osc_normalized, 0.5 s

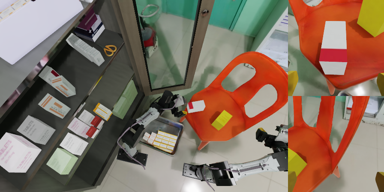R 267 -509 309, 83 -4 -55, -2 -100 4, 94. L 391 -59 133, 31 -80 -52, -93 -37 1, 90. Camera -34 -8 1257, 36 19 -91, 22 -97 -11

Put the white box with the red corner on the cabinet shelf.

[0.000, 0.000, 0.000, 0.000, 0.000, 0.000, -1.00, 0.065, -0.107, -0.086, -0.004, -0.007, -0.004, -0.89]
